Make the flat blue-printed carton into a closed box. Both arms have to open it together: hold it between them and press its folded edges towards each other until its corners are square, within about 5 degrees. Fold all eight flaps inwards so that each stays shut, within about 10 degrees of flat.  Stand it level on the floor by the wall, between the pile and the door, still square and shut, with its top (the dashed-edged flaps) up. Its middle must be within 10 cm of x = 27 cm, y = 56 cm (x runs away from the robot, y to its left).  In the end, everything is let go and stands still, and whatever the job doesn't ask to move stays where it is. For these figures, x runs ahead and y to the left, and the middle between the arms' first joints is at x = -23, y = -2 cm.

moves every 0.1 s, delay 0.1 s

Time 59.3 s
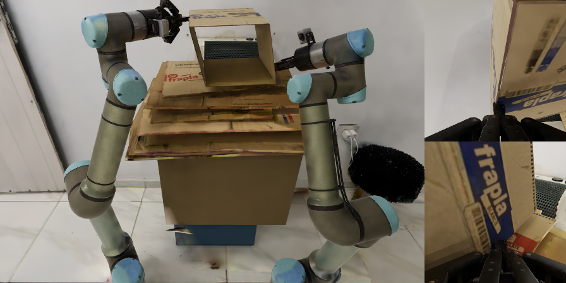C534 R551582488439544566573500568001 L479541486567502574500600497000

L518497502503501500500
R501499500 L516498501
L515499502
L513499501
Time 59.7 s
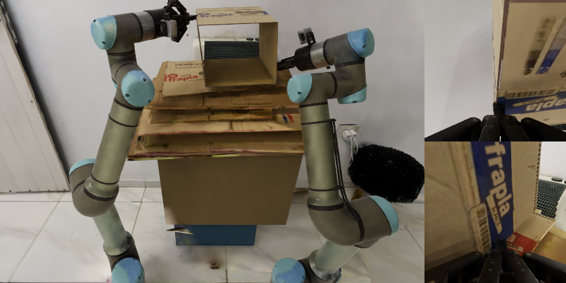C534 R552582488439544566573500568001 L485540486568500573500600500000

L510499501
L506500501
L503500501
hold
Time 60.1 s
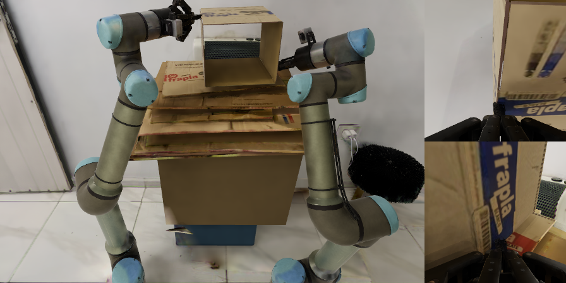C534 R552582488439544566573500568001 L488539486568500573500600500000

hold
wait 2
R508493496 L493501495
R515486491 L485501489
R517483487496502505500 L482506484499501502500
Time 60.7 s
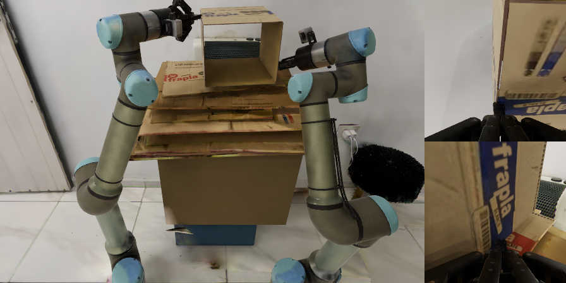C534 R553580487439544566573500568001 L487539485568500573500600500000

R513487486492504508500 L486509484498503503500
R508492486485507515500 L493518484497505504500
R504494485481508518500 L497522484496507505500
R501496485478509522500 L500527483496508506500
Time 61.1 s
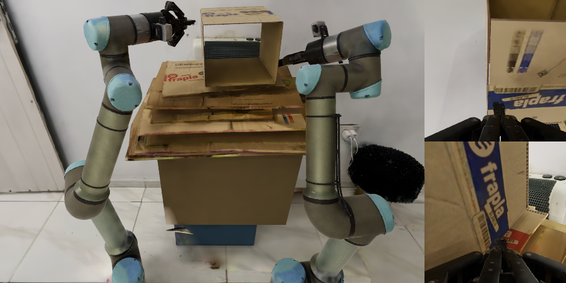C534 R558576482437544564576517563001 L483544480571505570496600497000

R501496484478509522500 L501527483495508506500
R501497485477510522500 L501528483495508506500
R501497484477510522500 L500527483495508506500
R501496485477510522500 L501527484496508506500
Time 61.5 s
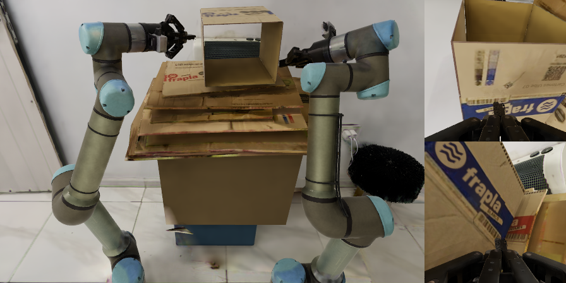C534 R558575477432544559572553544001 L484553474577514562488599492000

R501497484477509522500 L501527483496509506500
R501496484477509522500 L501527483496508506500
R501497484477509522500 L501528483495508507500
R501496484477510522500 L502528483495508507500
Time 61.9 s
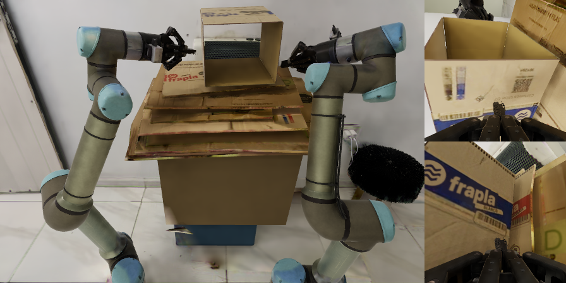C534 R558574471427541555557580517001 L484563468582523553479597489000

R501497484477510522500 L501527484495508506500
R497497485481508519500 L504523485496507505500
R494498486484506516500 L506519486497505504500
R487498489490502509500 L513511490498501503500
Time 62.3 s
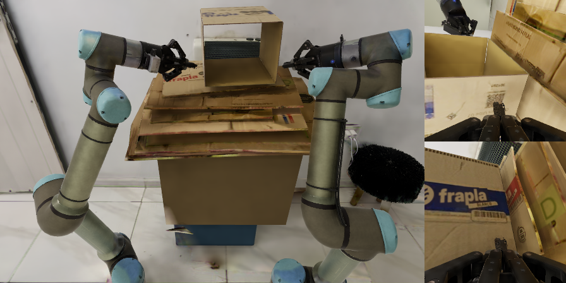C534 R558573466423536553535593488001 L486572462584532544471595486000

R483499491494500505500 L517506493
R479500494499498501500 L522501496500496500500
R478501494500497501500 L521500498500495500500
R477501497500496500500 L522500500500493500500
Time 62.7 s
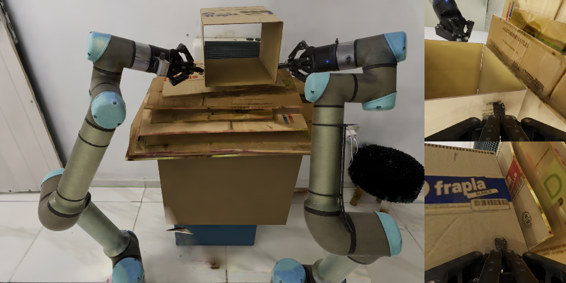C534 R552572463421534551529594482001 L492575460583534545470594484000

R477501499500495500500 L521499502500493500500
R478500502500495500500 L522499504500493500500
R479500504500496500500 L521499507500493500500
R479500506 L521500510500493500500
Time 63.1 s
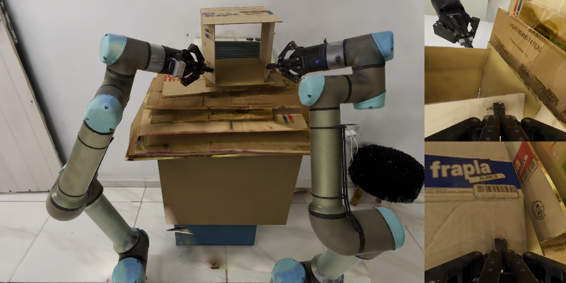C534 R544573463418534546530594484001 L500574461578534552471594481000

R479501509 L520499511500494500500
R481501511 L518499512500494500500
R484500511500502500500 L516498513500494500500
R487500512 L512499513500495500500
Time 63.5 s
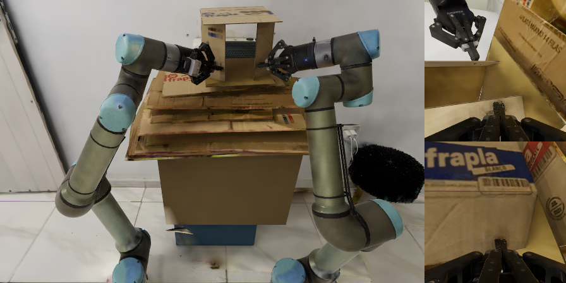C534 R537573466418534545530594484001 L507574465574535558472594479000

R488501512500503500500 L510499513500496500500
R491500511 L507499512500497500500
R491500511500502500500 L507499512500497500500
R494500511 L506499511500497500500
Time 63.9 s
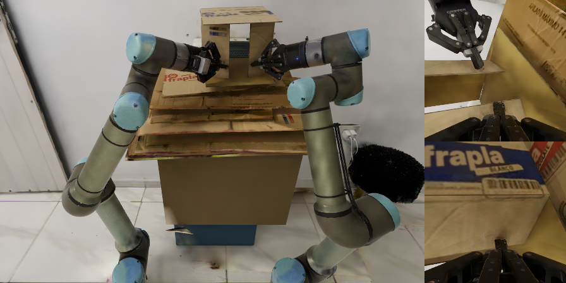C534 R533573470419534548530594483001 L510574469571535561473594478000

R494500511500502500500 L505499512500496499500
R496500508 L503499507
R498499503 L501499504
hold
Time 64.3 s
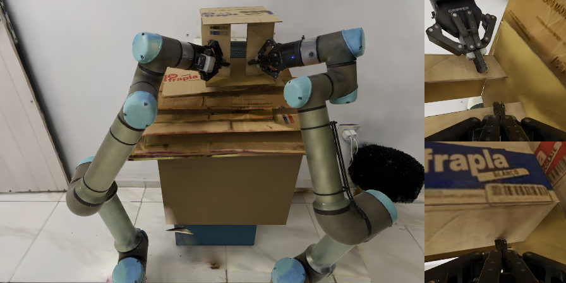C534 R531573473420534549530594482001 L512574473569534564475594477000

hold
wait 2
R511498496 L501494487505503496500
R523496491 L503487474510506492500
R535495490 L504477460513508489514
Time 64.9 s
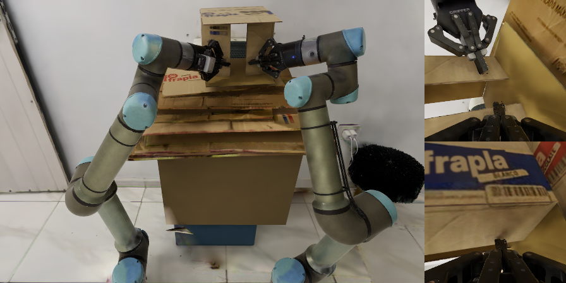C534 R533572473420534549530594482001 L512573470571531564477595480000

R537495493 L505470458513507489514
R540495498501503500500 L506465459511506491528
R541494501501505501500 L507462463511506492517
R540494504501510502500 L504462474509505493524
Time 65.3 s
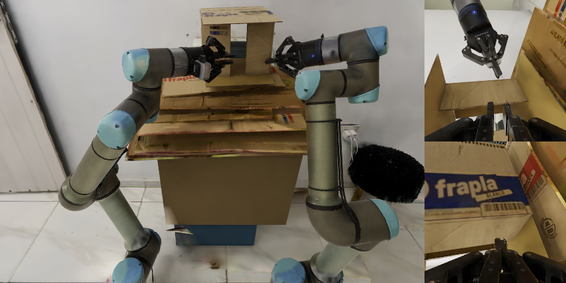C534 R546571470421534551529594482001 L514562456579511560488599497020

R539494507502513502500 L504464482508505493512
R538495508503518503500 L502468492507504494516
R539495508503520503500 L501469496507504494508
R538495508503522504500 L500470499507503495514
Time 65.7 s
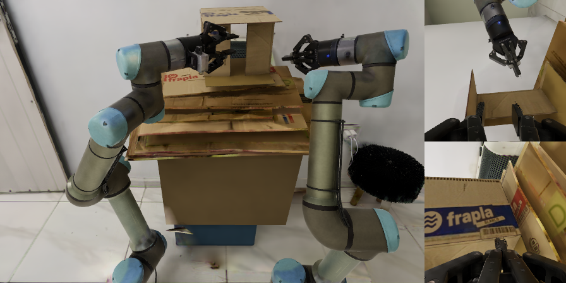C534 R561569473430530565523595480001 L516549450583499556497600508041

R537494508503522503500 L500469500506503495508
R524496505502514502500 L500480500504502497507
R510498501501506501500 L500491500
hold
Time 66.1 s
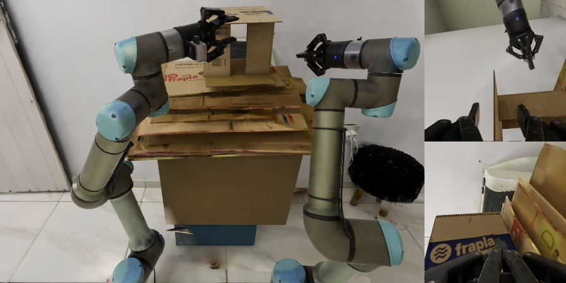C534 R572567475445526580515597479001 L516540450584491553502599514052

hold
hold
hold
L499500508500500500493
L498500516500500500493
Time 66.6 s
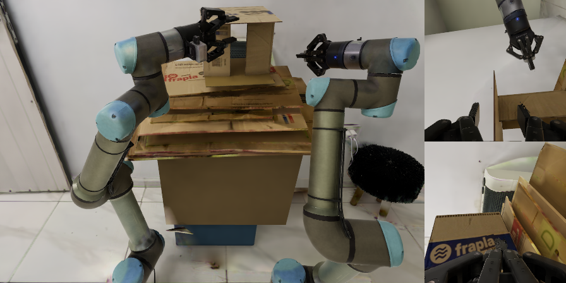C534 R572567475445526580515597479001 L516540450584491553502599514052

L498500522500500500485
L499500520500500500492
L499500520499499500486
L499500521499499500492
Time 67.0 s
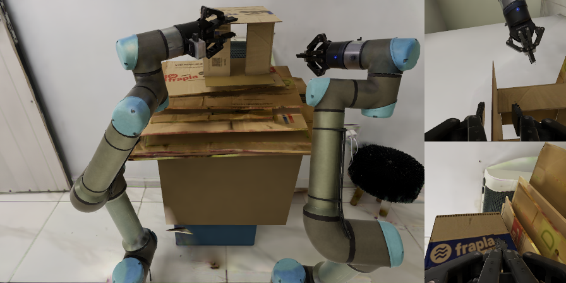C534 R572567475445526580515597479001 L515540457584490553502599514038

L500500514500499500463
L500501506500500500468
L501500499500500500470
L500500500500500500485
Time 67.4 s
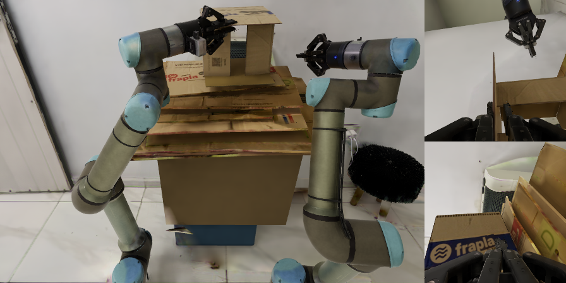C534 R572567475445526580515597479001 L515540461584490554502599514009

hold
hold
hold
hold
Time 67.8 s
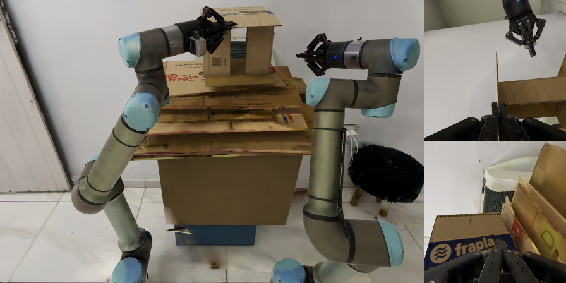C534 R572567475445526580515597479001 L515540461584490554502599514004

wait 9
L499490500508500501497
L497479499516500503497
L491468498524500504497
L485465497524499504497
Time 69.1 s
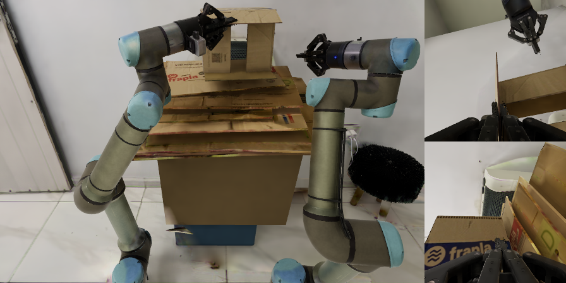C534 R572567475445526580515597479001 L514536461584486552500597526004

L472467504523496503497
L462470509520494502497
L447482521516490501497
L440489526512488501496
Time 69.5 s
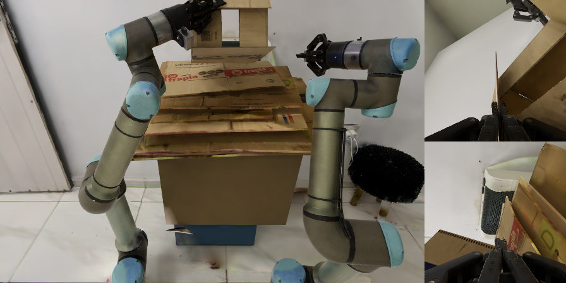C534 R572567475445526580515597479001 L504525463582475551494586551004

L433499531508485501496
L431501529506485501496
L430505524504486500496
L429504519503487500496
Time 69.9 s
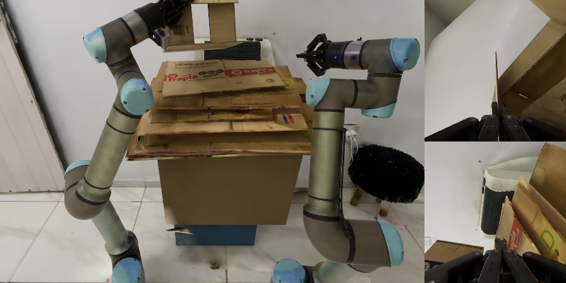C534 R572567475445526580515597479001 L482525473573471562483580557004

L428501509502488500496
L428498504501489500496
L430495494499492499496
L432494490497494498496
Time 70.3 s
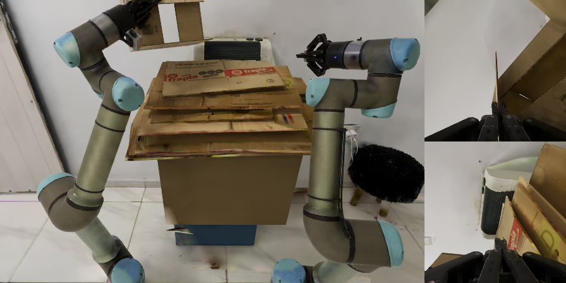C534 R572567475445526580515597479001 L456525477563469572475579556004

L434498488492494495497
L435504493489492494496
L437516502485489491497
L438523509485487490496
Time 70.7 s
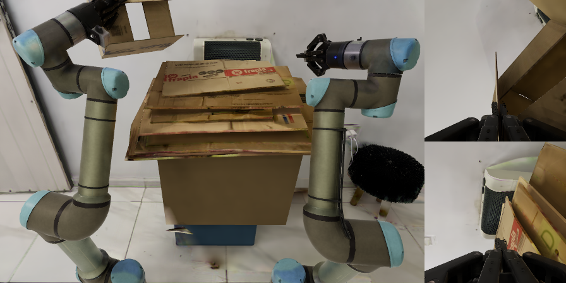C534 R572567475445526580515597479001 L432525475554474580475586545004

L440532515485485488497
L440533514486484488496
L442537514487483488497
L442538513488483489497
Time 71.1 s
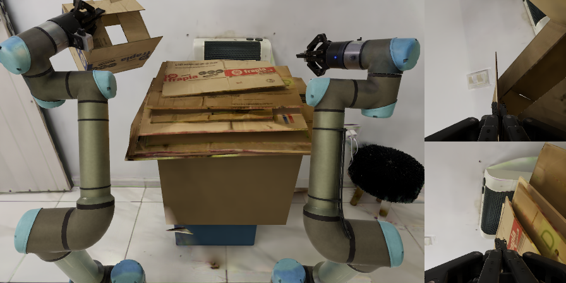C534 R572567475445526580515597479001 L411537480535484592482595524004

L443542512489483489496
L443543511490483489496
L445547510491484488496
L447549509491486488497
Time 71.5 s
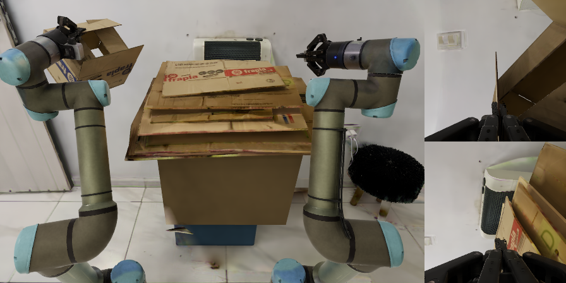C534 R572567475445526580515597479001 L390552485513495599492599507004

L450551508492488489497
L453551507493489489497
L456553507494490490497
L458554506494491489497
